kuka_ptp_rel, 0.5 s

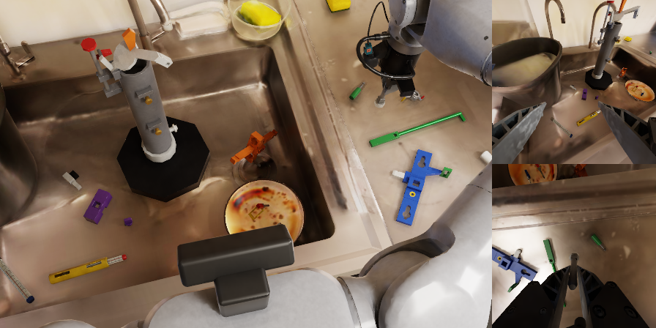R joints 31 -37 -53 -75 30 12 70, 450 -382 247, 0 0 -100, 100 -6 0, 10. L joints -1 56 6 -127 -62 25 -44, 244 414 332, 74 -27 -61, -34 -94 1, 83. Camera -71 19 1115, 43 -9 -90, -21 -98 0

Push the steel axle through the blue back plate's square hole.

R: PTP_REL {A1 1.41, A2 5.16, A3 10.34, A4 -8.58, A5 -4.10, A6 -14.19, A7 -3.37}
R: GRIP(0.0)
